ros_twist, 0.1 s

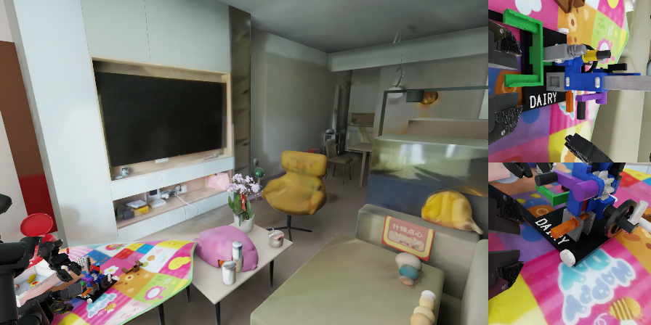R 248 -42 63, 57 41 -71, -37 -64 -67, 19. L 362 113 73, 6 -86 -50, -100 -8 3, 29. Camera -243 -1218 1021, 89 39 -24, 41 -91 0

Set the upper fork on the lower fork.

right_twist: {linear: {x: 0.076, y: -0.127, z: -0.002}, angular: {x: -0.46, y: 0.06, z: -0.03}}
right_gripper: {position: 0.019}
left_twist: {linear: {x: 0.000, y: 0.000, z: 0.000}, angular: {x: 0.00, y: 0.00, z: 0.00}}
left_gripper: {position: 0.030}
